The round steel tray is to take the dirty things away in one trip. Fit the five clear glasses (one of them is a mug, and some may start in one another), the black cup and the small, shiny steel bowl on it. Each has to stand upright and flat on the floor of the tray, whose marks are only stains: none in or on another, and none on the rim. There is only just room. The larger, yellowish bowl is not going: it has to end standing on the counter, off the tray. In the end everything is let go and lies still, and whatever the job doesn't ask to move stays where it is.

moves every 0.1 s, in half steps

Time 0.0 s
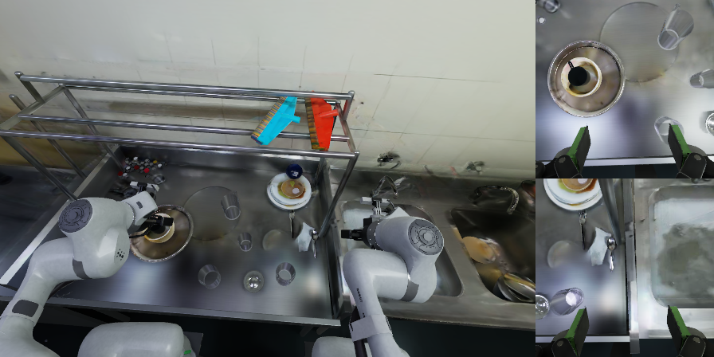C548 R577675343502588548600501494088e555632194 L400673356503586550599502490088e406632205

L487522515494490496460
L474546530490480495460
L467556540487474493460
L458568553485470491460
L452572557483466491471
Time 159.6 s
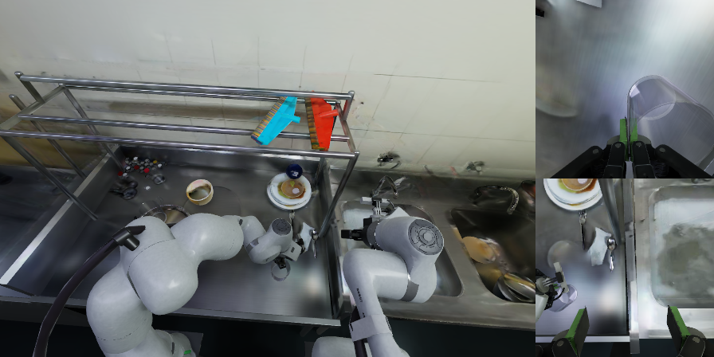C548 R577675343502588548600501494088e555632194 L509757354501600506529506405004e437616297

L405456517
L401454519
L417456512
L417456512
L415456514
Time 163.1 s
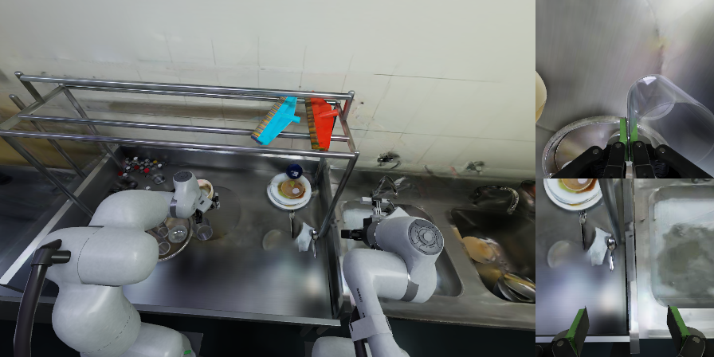C548 R577675343502588548600501494087e555632194 L413742399498600506530506405004e410610298

L444476530495502490496
L444476530495502490496
L434474535497502490496
L448476528497500490496
L446478530497500490496
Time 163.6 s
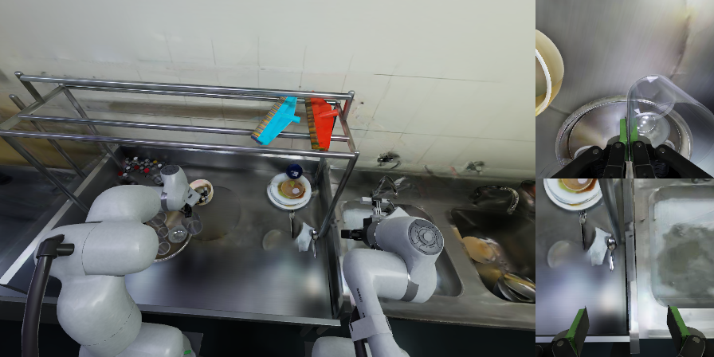C548 R577675343502588548600501494087e555632194 L399741406498600506530506405004e408612302

L444480534497502490496
L437478539497502490496
L450480532497502490496
L446482534497502490496
L444486536497502490496
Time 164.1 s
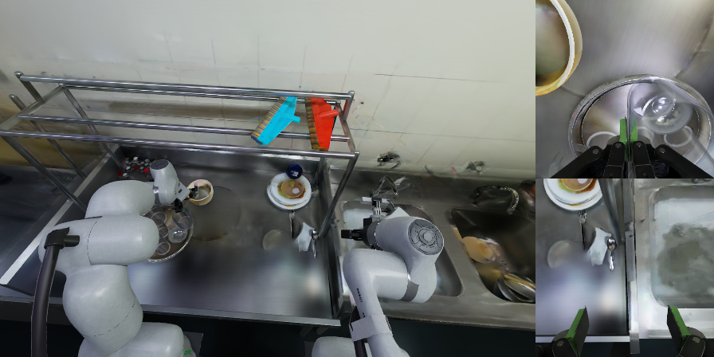C548 R577675343502588548600501494087e555632194 L386740412497600505530506405004e405615307

L441486540497502490496
L450486534497502488496
L458490531499502488496
L468490528499502488496
L474490524499502488496
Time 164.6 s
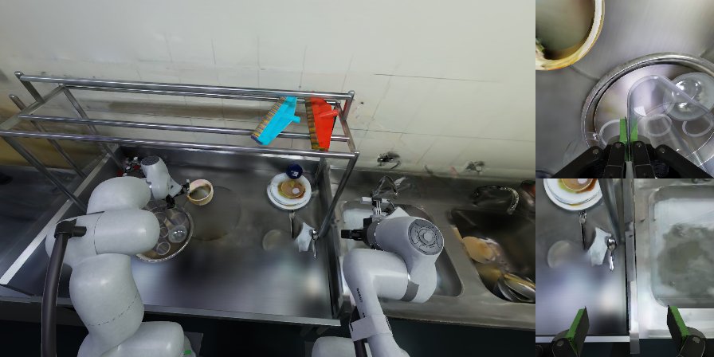C548 R577675343502588548600501494087e555632194 L375742418497600505530506405004e402619313

L479488521499502488496
L485486517499502488496
L489484513499502488496
L493484511499502488496
L495482510499502488496
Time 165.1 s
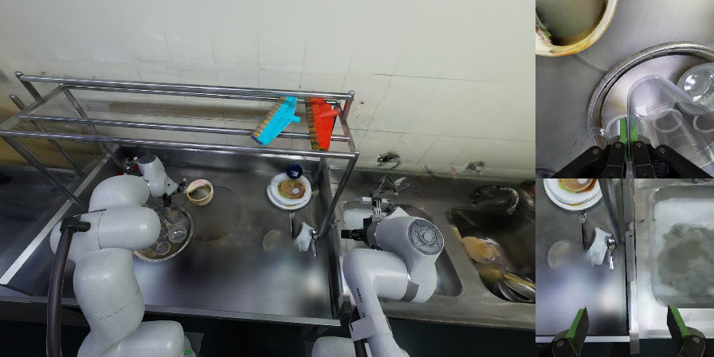C548 R577675343502588548600501494087e555632194 L370743421497600505530505405004e400622317

L497482508499502488496
L497482508499502488496
L500482506499502488496
L504480504501502488496
L508480501501502488496
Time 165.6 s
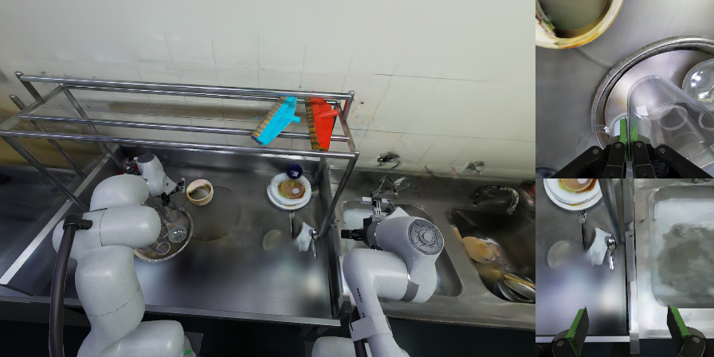C548 R577675343502588548600501494087e555632194 L368744423496600504531505405004e399623318

L510478499501504488496
L512478499501504488496
L512478499501502488496
L510480497499502490496
L508482495499502492496
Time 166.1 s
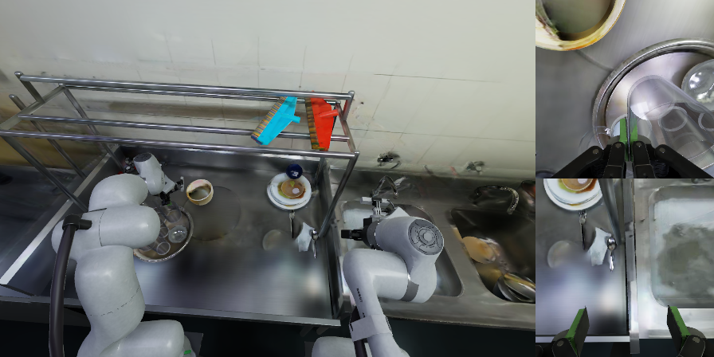C548 R577675343502588548600501494087e555632194 L368742423500600504530504405004e399623318

L510486495
L510490495
L508494493
L504498494
L502500494
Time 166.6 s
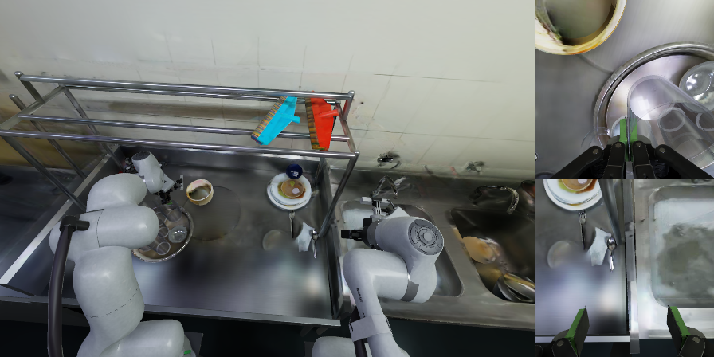C548 R577675343502588548600501494087e555632194 L369741423502600504529504404004e399623318

L500502494
L500502494
L500502494
hold
hold
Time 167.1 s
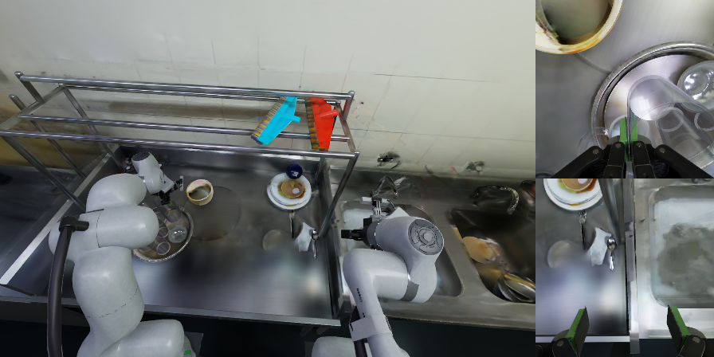C548 R577675343502588548600501494087e555632194 L369741422502600504529503404004e399623317

hold
hold
hold
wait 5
L498508504
L496514502
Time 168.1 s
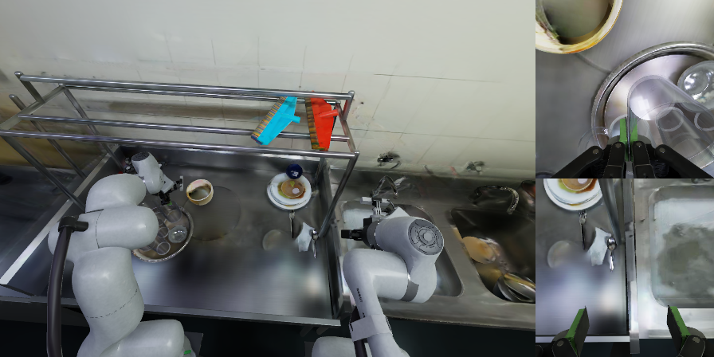C548 R577675343502588548600501494087e555632194 L369741422502600504529503404004e399622317

L496518502
L494522504
L492526507
L493528509
L495530510
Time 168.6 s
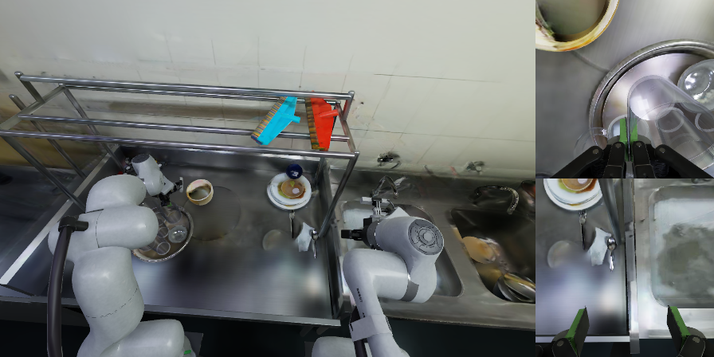C548 R577675343502588548600501494087e555632194 L368743422502600504529504404004e398623317

L497532512
L497532512
L497534512
L497534512
L497534512
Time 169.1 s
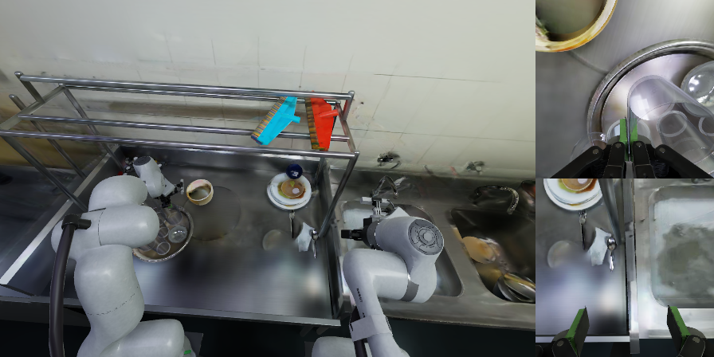C548 R577675343502588548600501494087e555632194 L368746422502600504529504404004e398624319

L497532512
L497532514
L497526512
L499524514
L499524514
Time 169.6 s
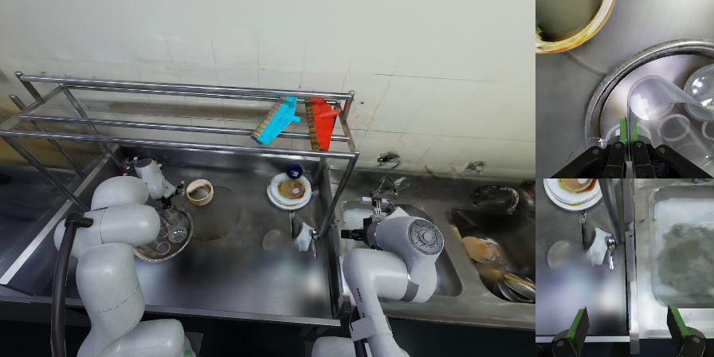C548 R577675343502588548600501494087e555632194 L368750422502600504529504404004e398625320

L497522514
L497522514
L497518512
L497516514
L497514514
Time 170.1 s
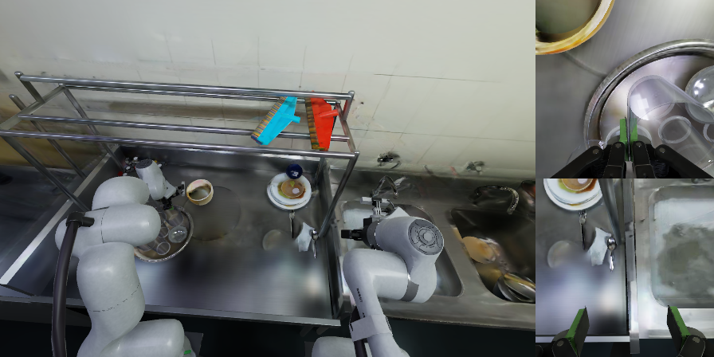C548 R577675343502588548600501494087e555632194 L368751422502600504529504404004e398626321

L497514514
L497512512
L497508512
L499506510
L500506506
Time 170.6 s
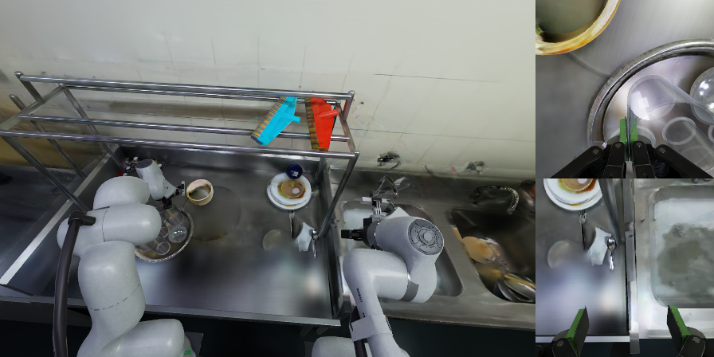C548 R577675343502588548600501494087e555632194 L368752424502600505529504404004e397627322

L500508502
L502508498
L502508496
L502508496
L502508496498498500514
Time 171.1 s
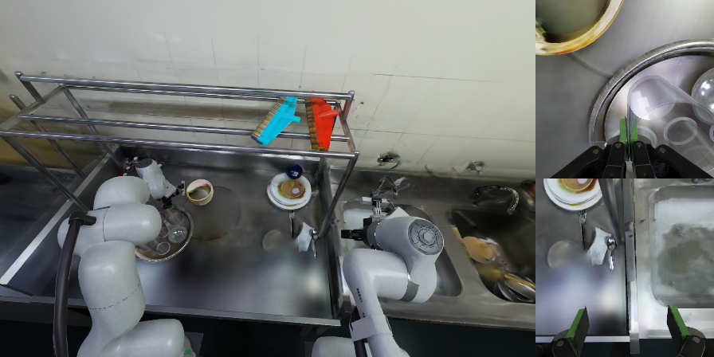C548 R577675343502588548600501494087e555632194 L368752424502600505529504404004e397627322

L502508496498498500513
L502508496498498500513
L502504498
L500496498
L500490498
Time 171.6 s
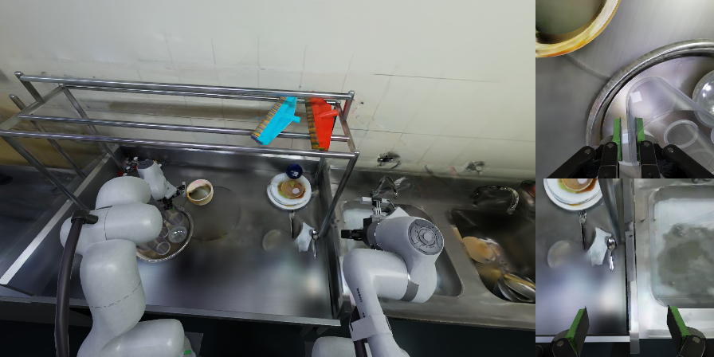C548 R577675343502588548600501494087e555632194 L368754424502600504529503404017e397628323

L500490498
L500490496
L502492494
L502492494
L502494494
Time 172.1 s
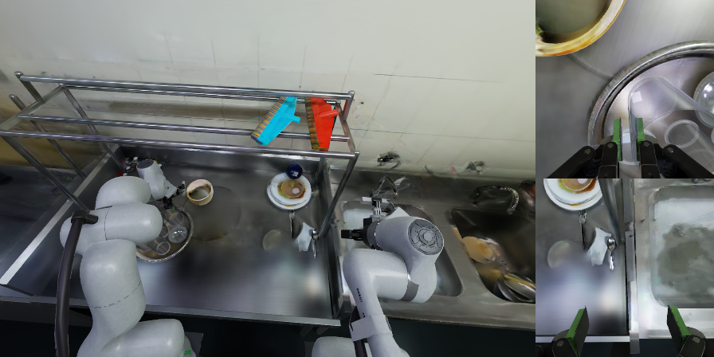C548 R577675343502588548600501494087e555632194 L368753425502600505530504405017e397628323

L499444490
L499396488
L501392460502492496500
L499408432506484494500
L500440408507478491500
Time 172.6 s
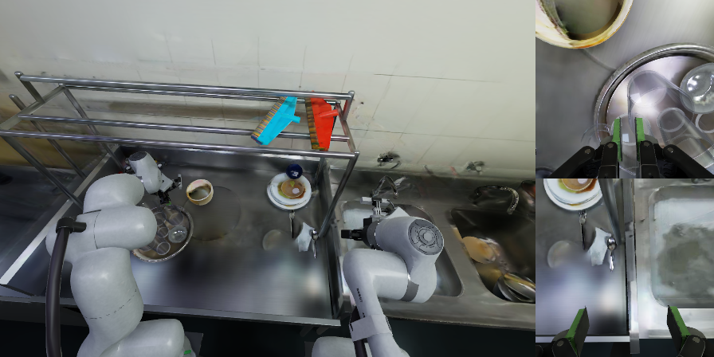C548 R577675343502588548600501494087e555632194 L368738422504600507535505406017e398621315

L502466390507474489540
L500476386509472489540
L500476390511472489540
L498474392513470489540
L496470392513470489540
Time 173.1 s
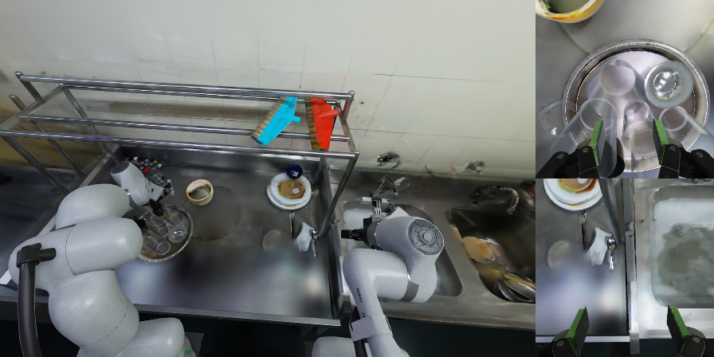C548 R577675343502588548600501494087e555632194 L367733404510599512551505414064e399611299

L495470394513470491530
L495468394513470491517
L495468396513470491505
L495468398515470491500
L493468398515470491500
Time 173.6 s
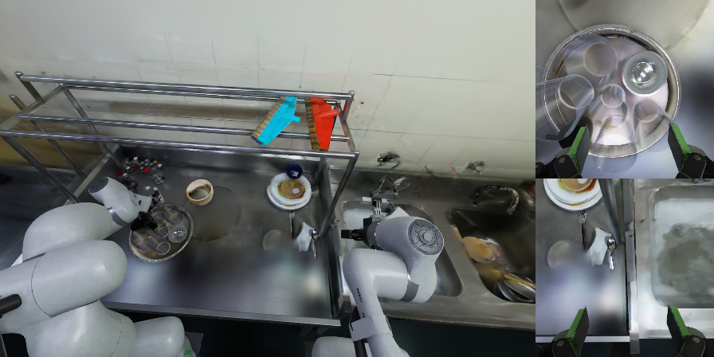C548 R577675343502588548600501494087e555632194 L366728388514597519565506424088e400606283

L493468398515470491500
L495468404513472491500
L497474428512478493500
L498476438512480495500
L499480450510482495500
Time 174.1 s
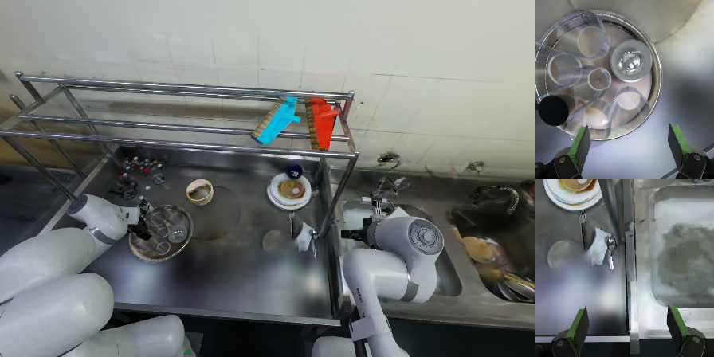C548 R577675343502588548600501494087e555632194 L365723372517595527577505437088e403604264

L495484454510484497500
L495486460510486497500
L494486466508488499500
L494486470508490499500
L494486474508490499500
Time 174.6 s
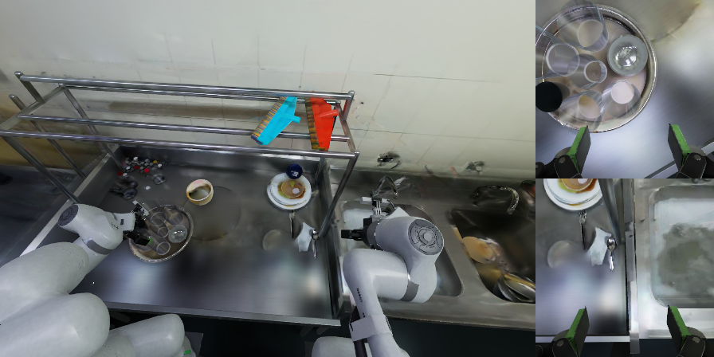C548 R577675343502588548600501494087e555632194 L365722366517594531582504443088e405605256

L494488476506492500500
L494488476506492500500
L494488478506492500500
L495490484506494502500
L495492488504496502500
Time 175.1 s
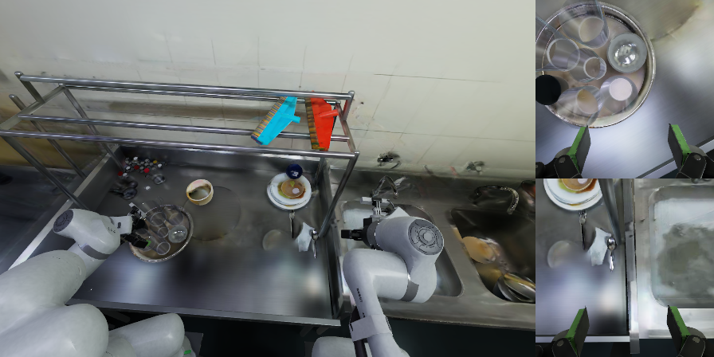C548 R577675343502588548600501494087e555632194 L365721363517593533584504446088e406605251

L495492492
L496494494
L496494494
L496494494
L496494494
L496496496
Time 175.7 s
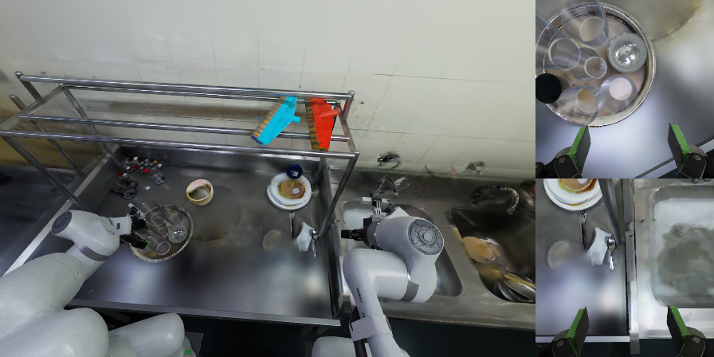C548 R577675343502588548600501494087e555632194 L364720362517593534584504446088e407605250

L496498498
hold
hold
hold
hold
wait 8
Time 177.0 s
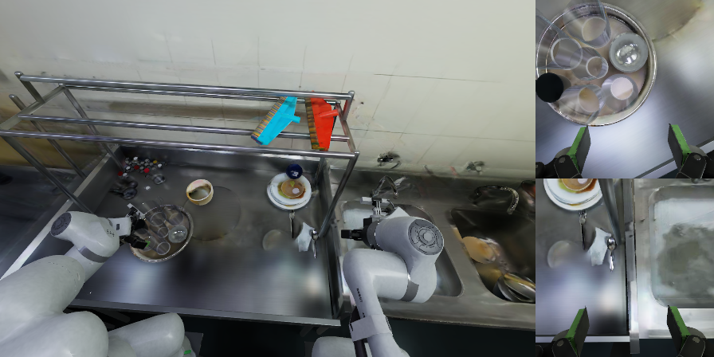C548 R577675343502588548600501494087e555632194 L364720362516592535584505447088e407606249

hold
hold
hold
hold
hold
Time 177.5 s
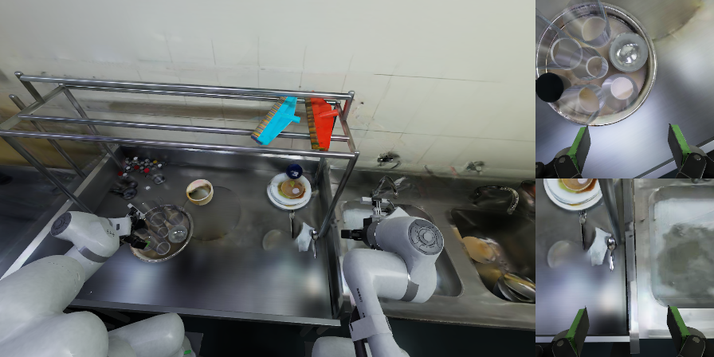C548 R577675343502588548600501494087e555632194 L364720362516593534584506446088e407606249

done
